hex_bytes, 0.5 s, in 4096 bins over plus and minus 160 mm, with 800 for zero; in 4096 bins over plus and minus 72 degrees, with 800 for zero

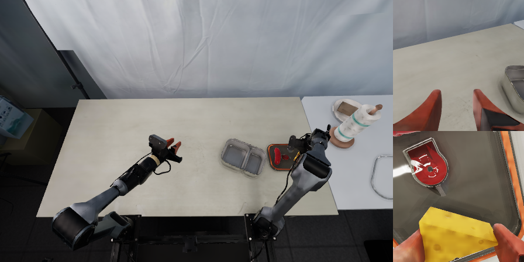R 531 981 428, 9 99 8, 34 -10 93, 64. L -101 801 409, 54 36 76, 84 -11 -54, 31. Camera 1020, -1 86 50, 100 1 0

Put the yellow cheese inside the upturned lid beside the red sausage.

80280780880580480027A8037FB7FE8038007FFAE1
